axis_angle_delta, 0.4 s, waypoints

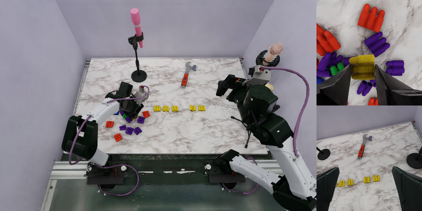R 242 -251 403, 99 -4 -15, -7 -98 -18, 87. L 288 173 68, 29 -38 -88, -77 -64 2, 36. Camera -174 46 947, 51 -1 -86, -1 -100 0

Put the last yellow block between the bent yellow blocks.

right position: 0.0 0.0 0.0; rotation: 0.58 -0.75 -0.31 0.1
left position: 3.8 -16.3 0.5; rotation: -0.06 -0.05 -1.00 22.2; gripper: 2.1
